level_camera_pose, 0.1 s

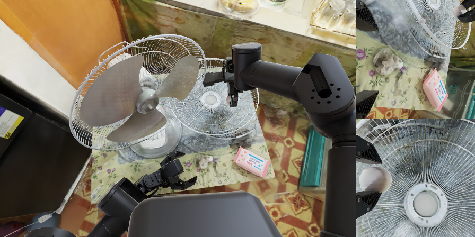R 240 799 391, 15 98 -10, -4 11 99, 46. L 52 822 102, 69 63 35, 46 -1 -89, 97. Camera 898, 0 94 35, 100 0 0
R560700348515598490496511599046 L513705275569563535546499411097

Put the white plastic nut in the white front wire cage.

R561700348515598490497511599032 L514706276568566533543500410097
